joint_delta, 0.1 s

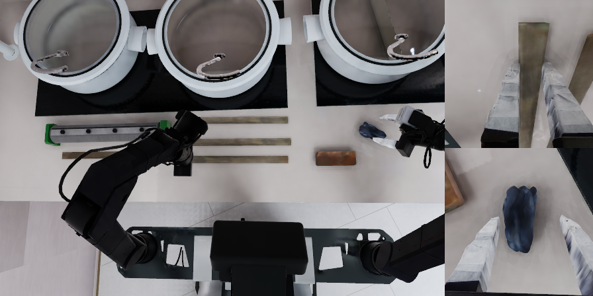R joints -22 109 -57 26 48 -82, 326 -330 47, 32 64 -70, 89 -45 0, 61. L joints -31 107 -58 34 3 -121, 247 189 12, 1 0 -100, 100 1 1, 21. Camera 149 -2 851, 15 11 -98, 2 -99 -11

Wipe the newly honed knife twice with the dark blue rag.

R526503574386488559497 L493499480526509492479
